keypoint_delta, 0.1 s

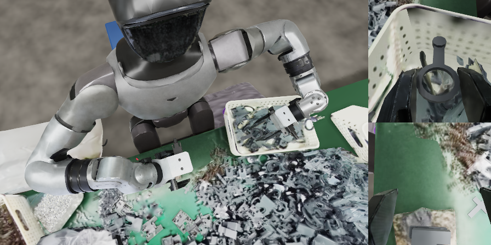R -3 578 36, 58 80 18, 29 0 -96, 68. L 211 592 133, -74 58 -35, -43 0 90, 32. Camera 668, 0 96 27, 100 0 0

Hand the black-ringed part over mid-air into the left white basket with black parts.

R490506501496500506498502497 L504510504514503475486503534
